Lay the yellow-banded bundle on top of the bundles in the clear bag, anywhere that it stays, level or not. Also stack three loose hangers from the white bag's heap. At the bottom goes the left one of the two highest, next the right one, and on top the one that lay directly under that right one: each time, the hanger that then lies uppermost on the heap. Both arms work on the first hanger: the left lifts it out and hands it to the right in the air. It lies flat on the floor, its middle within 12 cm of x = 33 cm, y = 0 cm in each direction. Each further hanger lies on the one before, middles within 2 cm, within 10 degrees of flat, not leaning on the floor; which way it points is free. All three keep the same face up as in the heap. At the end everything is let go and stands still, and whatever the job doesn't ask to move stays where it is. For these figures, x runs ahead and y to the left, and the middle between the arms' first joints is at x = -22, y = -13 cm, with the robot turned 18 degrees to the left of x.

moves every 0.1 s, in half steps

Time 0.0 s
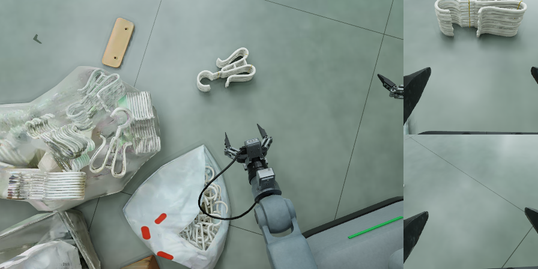C586 R630718316459556572587501549102e717664191 L529750275478557579596500527102e565671135

L499498513493510504500
L498496525487518510500
L491482547485528516500
L495484557480536517500e399500547
L488480564478538520500e388498561
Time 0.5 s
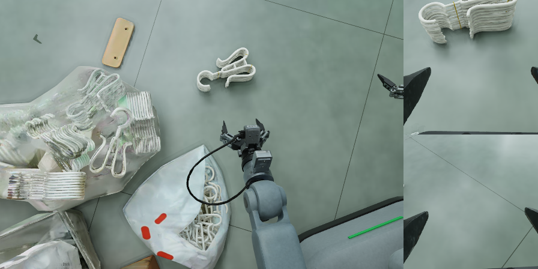C586 R630718316459556572587501549102e717664191 L527749283488567573599513505102e551672142

L491482564476538522500
L494482564478540520500
L492486562478540520500
L488490561476538522500
L491494561476538522500
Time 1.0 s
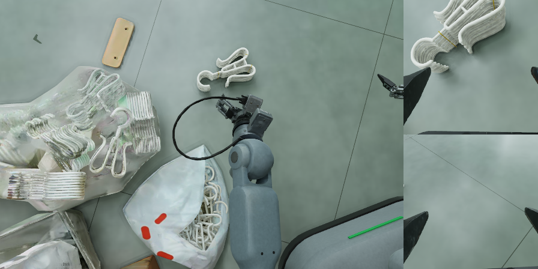C586 R630718316459556572587501549102e717664191 L526747297498581559590527466102e527667164

L488496561476538522500
L485500558473538522500
L485504558473538522500
L481506560475538523500
L487508560476538522500
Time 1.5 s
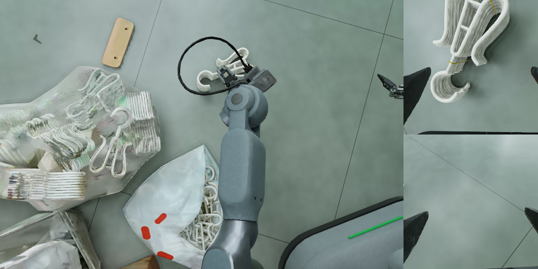C586 R630718316459556572587501549102e717664191 L524747310500591541569530434102e516658191

L488510558475538520500
L484510557475536520500
L481508554476534522500e540462620
L482506541480526517500e541470593
L488506530486518512500
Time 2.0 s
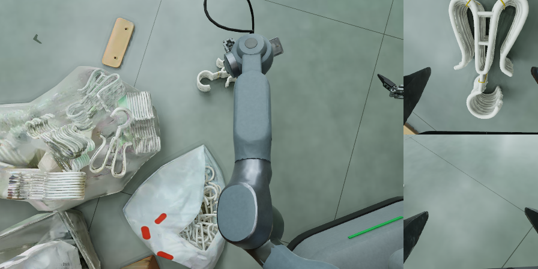C586 R630718316459556572587501549102e717664191 L522750324494597522538522410102e522649221

L485506513493510507500
L492504503
L497502497
hold
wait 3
L501530499499498501500
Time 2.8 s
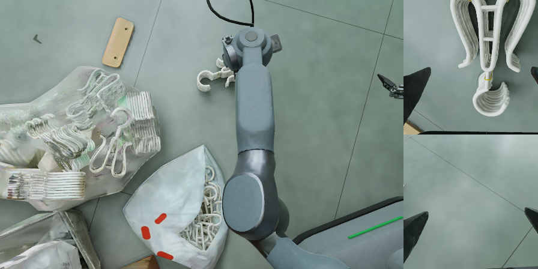C586 R630718316459556572587501549102e717664191 L521751325492598520535521409102e525647225

L501560499499494501500
L504576493
L498576487
L494570489
L497564492
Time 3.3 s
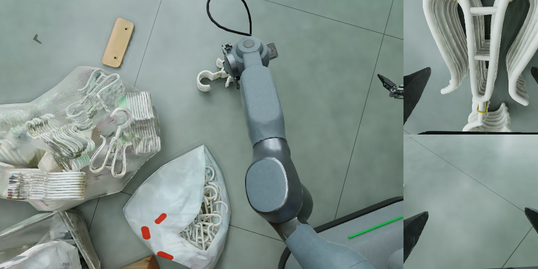C586 R630718316459556572587501549102e717664191 L522767325492598520536521409102e536649231

L496536493499496499460
L493510493499496499460
L493500499500498500460
L497500500500498500470
L499500501500498500470
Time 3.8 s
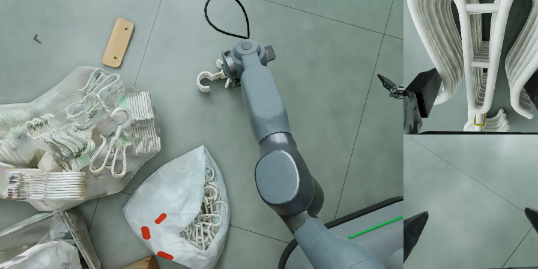C586 R630718316459556572587501549102e717664191 L521770324492598519537521409076e541649234

L500500500501498499470
hold
hold
hold
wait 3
L499470499499502501490
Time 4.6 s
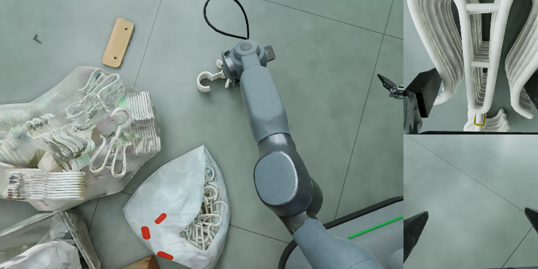C586 R630718316459556572587501549102e717664191 L521770324492598519538520410076e538649233

L494442497
L480410495499506504490
L476398485497510509490
L459386477495512511490
L453380474492514514490
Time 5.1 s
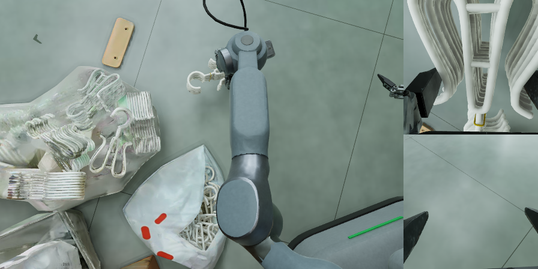C586 R630718316459556572587501549102e717664191 L512747317486598513533517407076e520645222

L444376474493514516490
L446378470493514516490
L441380466492512514490
L443380467492512514490
L430388460493512513490
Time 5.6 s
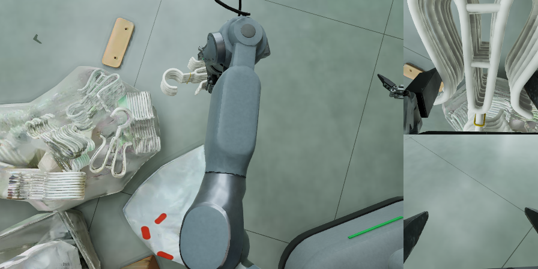C586 R630718316459556572587501549102e717664191 L499721308476597507523512404076e505632215

L423400453493512510490e441426457
L406424439494512506490e441428443
L396440435497512503490
L389466425499508499490
L391484425500508494490
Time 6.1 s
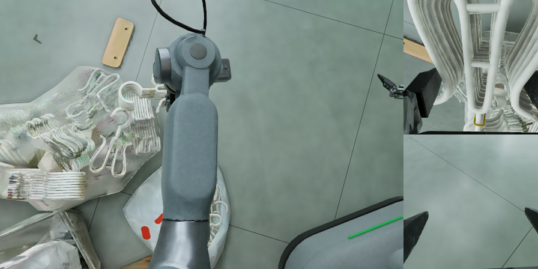C586 R630718316459556572587501549102e717664191 L473703291475597506512509401076e491617198

L389494422501506493490
L386498420501504493490e478466431
L384498418500504492490e484466442
L381498418498504493490
L379498418500504492490
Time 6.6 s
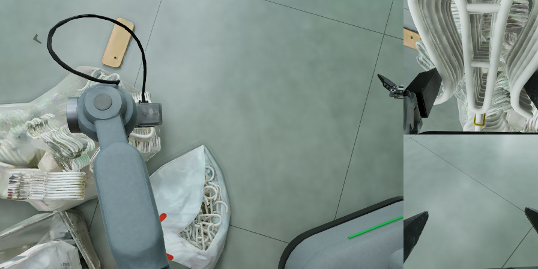C586 R630718316459556572587501549102e717664191 L445703271484598508505509401076e487611183

L380498417500504492490
L380496420501502493490
L383496423501502493490
L413508440
L439520460500498497490
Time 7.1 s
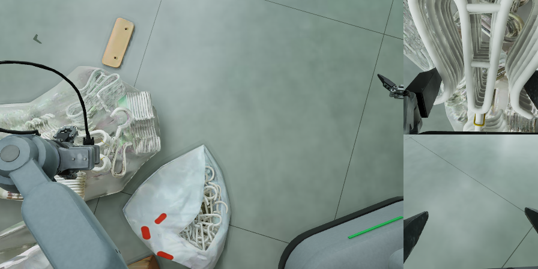C586 R630718316459556572587501549102e717664191 L420704254490599510502510400076e487610181

L479518488
L491508492
L497502497
hold
hold
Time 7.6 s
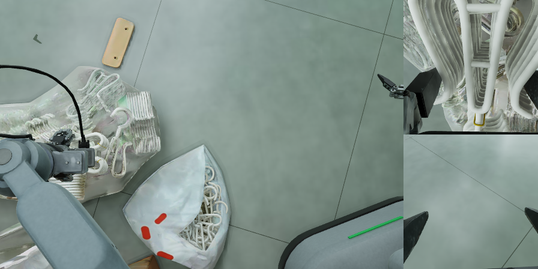C586 R630718316459556572587501549102e717664191 L418706253491599509502510400076e487611184

L501506499
L500512500
L501510499
L501512499
L500514497
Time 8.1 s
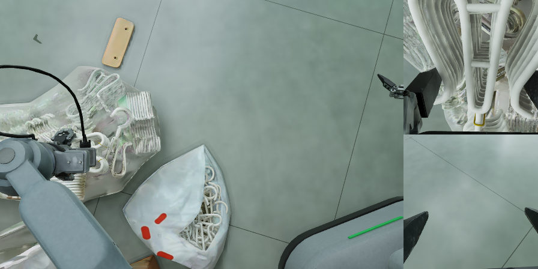C586 R630718316459556572587501549102e717664191 L418708253491599510502510401076e487612185

L500512497
L500510497
L500514500
L501512499
L500512497
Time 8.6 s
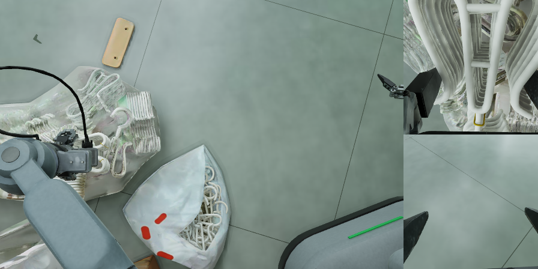C586 R630718316459556572587501549102e717664191 L418710253491599509502510400076e488613186

L500512497
L500500500
L500500500500500500471
L500500500500500500472
L499500499500500500472
hold
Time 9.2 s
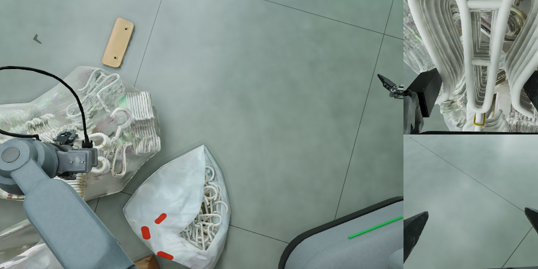C586 R630718316459556572587501549102e717664191 L418710253491599509501510400074e488613186

L499500499500500500528
L499500499500500500528
L500500500500500500524
L500500500500500500507
hold
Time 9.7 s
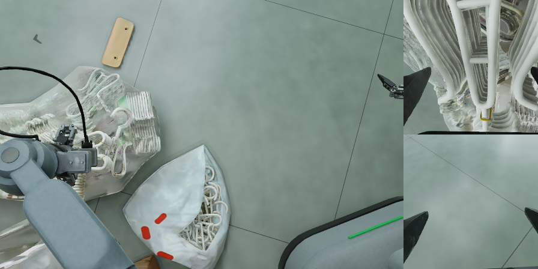C586 R630718316459556572587501549102e717664191 L418710253491599510502510400101e488613186

hold
hold
hold
hold
L501470499
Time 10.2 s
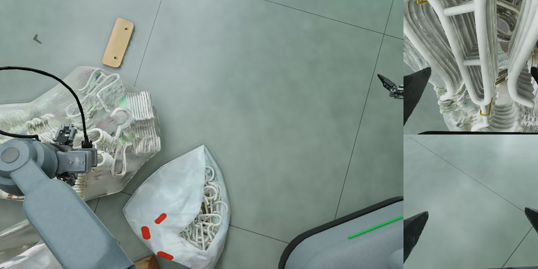C586 R630718316459556572587501549102e717664191 L418710253491599509501509400101e487612185

L501438499
L503412500503498500500
L508404500504496499500
L542440477511478494460
L573480456517460491460
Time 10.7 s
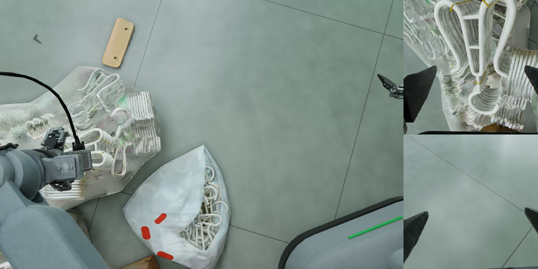C586 R630718316459556572587501549102e717664191 L423693249493599514516515402081e486605171

L592510431515456490460
L604514439517458488469
L604516433514458488480
L604520431514456488490
L604528428514456488500
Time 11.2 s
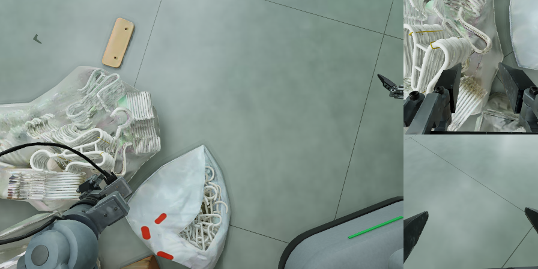C586 R630718316459556572587501549102e717664191 L443694235493596527554526420041e491593141

L602536426515456487500
L602552426514456486500
L598566425513454487500
L595584428514454486500
L592596425514456486500
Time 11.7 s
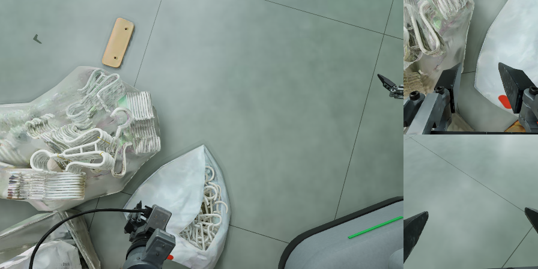C586 R630718316459556572587501549102e717664191 L466709218487590541587530460040e500580127

L587606425511456486500
L582610429511458486500e478508531
L581612434514458486500e465526550
L582614427511458486500
L577612424510458487500
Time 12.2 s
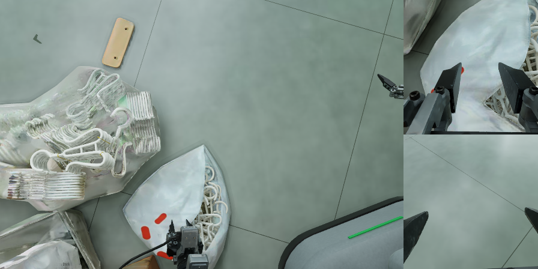C586 R630718316459556572587501549102e717664191 L484735204479585548597523503040e494586136

L573608431511460489500
L558588440507470490500
L547568448503478491500
L519534471503488497500
L511514486
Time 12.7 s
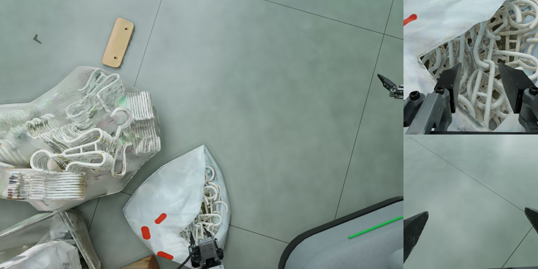C586 R630718316459556572587501549102e717664191 L495751195474583549596515525040e489602148

L497504494
hold
hold
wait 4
L479508516498498490500
L459516533498494482500
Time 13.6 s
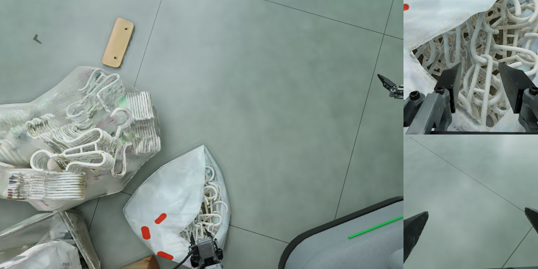C586 R630718316459556572587501549102e717664191 L496753194478585547596511525040e489602148

L430512552501492484500
L431516551501494484500
L450520535501496490500
L469526520
L490522507
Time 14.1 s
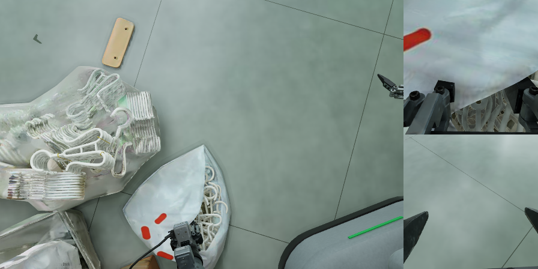C586 R630718316459556572587501549102e717664191 L484759203485587546595500530040e488604151

L497512500
L497504497500500500472
L500502497500500500472
L500500497500500500481
L501500499500500500490
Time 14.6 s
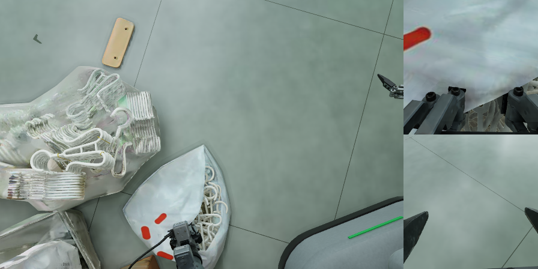C586 R630718316459556572587501549102e717664191 L484760203485587547595500530023e488605152

L501500499500500500490
L501500499500500500490
R474504486501488499460 L500474500
R447508474503476494460 L501446501
R416514457504462493460 L513442535501514501490
R397516448506452491460 L534454569504528501490
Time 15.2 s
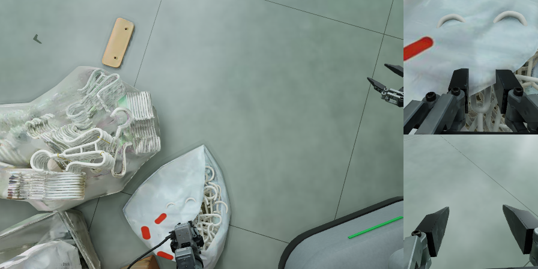C586 R620720311450556566578497562061e720663196 L485753203487588545597501525023e489599147

R392520442504448490465e523498586 L553470607504540501490
R389518442504448490478 L558484618503548503490
R389518442507448490492 L567488635506552503490
R389518442507448490500 L567488632506552503490
R390520444507450490500 L563490628506550503490
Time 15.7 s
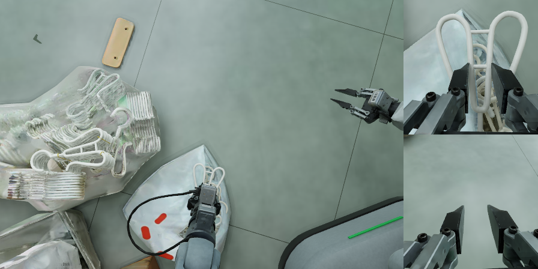C586 R592724295430559540541488590027e720665217 L502750230507587548598502482023e488603153

R390518446507450490500 L561490629507550504490
R389518445504448490500 L560490628504552504490e498546559
R387516447506448491500 L560488628504552504490e501548568
R389516451507450490500 L557488628504548504490
R389518445507450490500 L557492619504548504490
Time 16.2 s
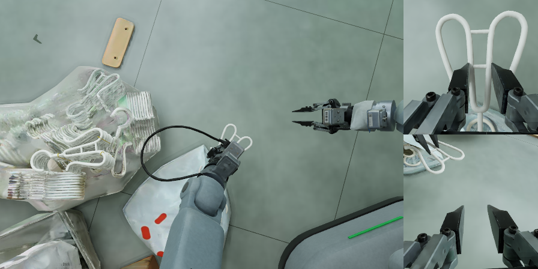C586 R561730278424565505490481598027e703669242 L523749262529587540575505434023e487615172

R393526452507454490500 L541488604504538504490
R400538456506458491500 L525490580504528504490
R430552474503474494500 L506496542503514503490
R460560492501490496500 L497498517
R489544500 L492500500
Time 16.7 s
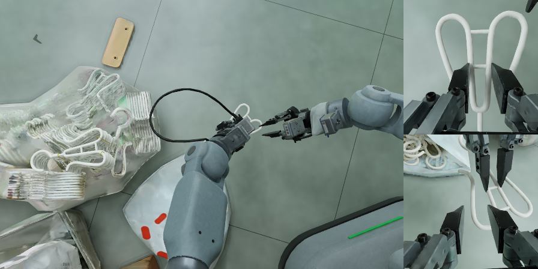C586 R543740270428569488466480592027e682671253 L528748275535586537563508423023e489618185

R496516501 L497498500
R499500504
L496498501
hold
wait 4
R486516497503504500500
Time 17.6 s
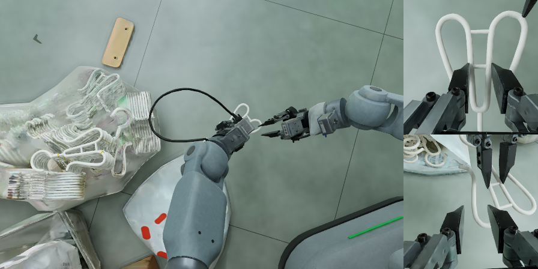C586 R542741271428569490466479592027e681671253 L528747275534586537563508423023e489618185

R472532495506506500500
R473540485
R481538488
R493524496500502500473
R499510499500500500473
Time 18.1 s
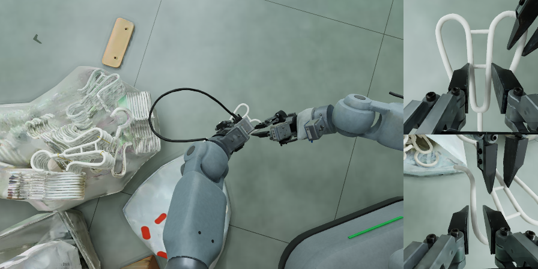C586 R536747269428569493468477592012e675673251 L528747275534586537563508423023e489618185

R503504497500500500484e503494511
R504502499499500499494e503494511
R504502499500500497494
R503502500500500500494
hold
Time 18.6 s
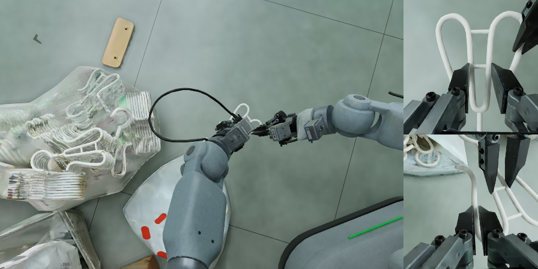C586 R536747269428569493468477592006e675672252 L528747275534586537563508423023e489618184

hold
hold
hold
hold
L500500500500500500514
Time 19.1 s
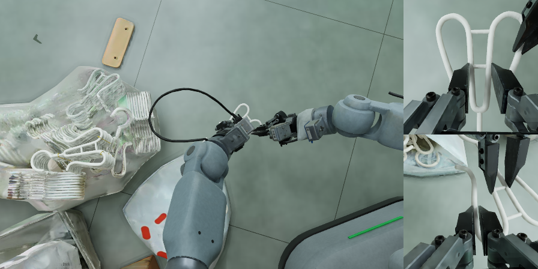C586 R536747269428569493469477592006e676672252 L528747275534586537563508423024e489618184

L500500500500500500512
L500500500500500500509
hold
L500474497
Re500492514 L497448494
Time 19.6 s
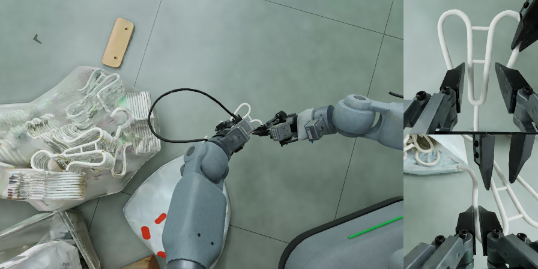C586 R537747269428569492469477592006e676672252 L527745274534587536563508423033e488616182

R513520510500504500495e507496510 L487456462500486503507
R530542524501508499495 L481478428500474503507
R566554541497520497495 L483504389496466501505
R589550558496528499495 L480516377496462501500
R601546568497532500495 L483520372494462500500
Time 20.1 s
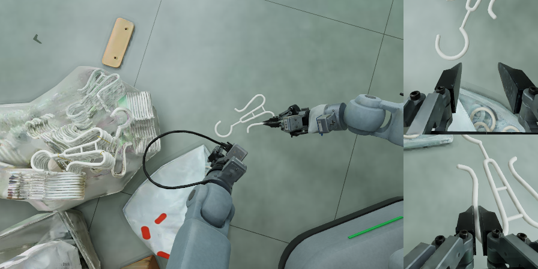C586 R548756277428569501480478595006e683672250 L520741258521588544580511441040e487609165

R597542566497532500495 L481520370493462502500
R597542564496532501495 L480518374494464503500
R599542568496532501495 L481520373496466501500
R586550555497526500495 L478520373496468501500
R567550543499520499495 L477520372494470500500
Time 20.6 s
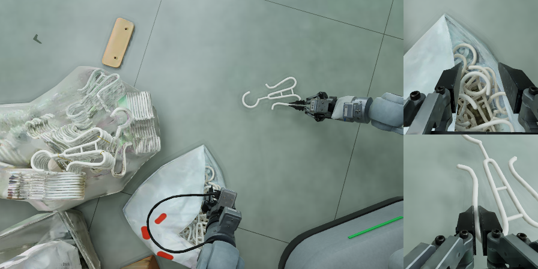C586 R573768295430569520507479598006e695672243 L510746224501589545596512473040e489601149

R536548521499512499495 L475520373494472500500
R514548508 L471520372496472501500
R499536499 L474520375496472501500
R497524500 L473522376494474503500
R499510504 L479516401496480501500
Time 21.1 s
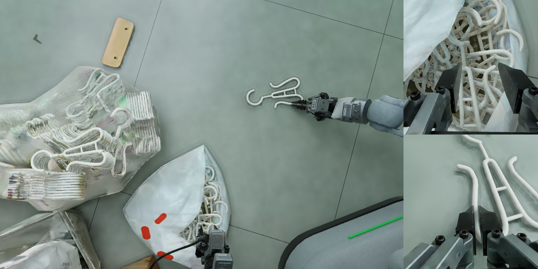C586 R576777297431569522510480597006e692673242 L503750198490590543599514495040e490596145

R496502501 L483512422496486501500
R496498501 L491506461497494500500
R494496500 L500504483
R496498501
hold
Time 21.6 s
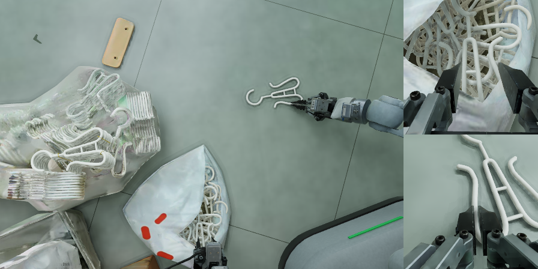C586 R576777297431569522511480597006e692673242 L501751189487591540599514501040e490596144

hold
hold
hold
R501498499500500500517 L493510482500496492500
R500498500500500500517 L485522463501494484500
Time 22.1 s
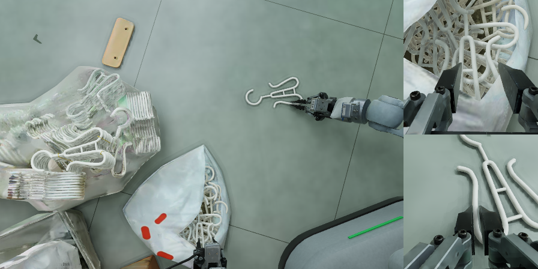C586 R576777297431569522511480597013e692673242 L501753187491591541600509503040e490596144

R501498499500500500514 L474530455500494486500
L480534458500494486500
R511486497 L488532478500498492500
R521472493 L493532485
R524464493 L500522497
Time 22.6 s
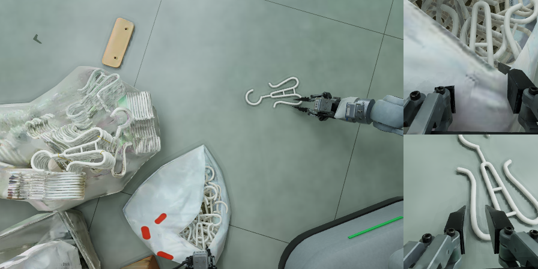C586 R578773297432569522511480597022e696672242 L497760181497591541600501506040e489601147

R520464491 L503512497
R510478493 L501506499499500499472
R504492496 L503504500500500497472
L501502501500500500481
L503500503500500500487
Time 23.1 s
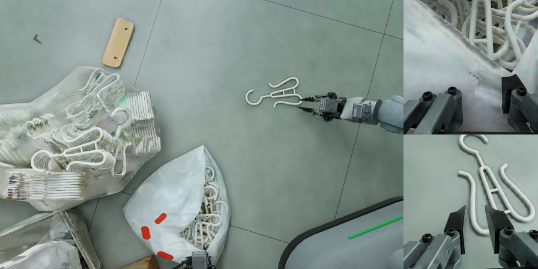C586 R580770296431569522511480597022e700671241 L497761180497591541600501506026e489602148

L506500503500500500487
L503500503500500500487
hold
hold
R518478501 L501474501
R535454504499502501500 L503448503
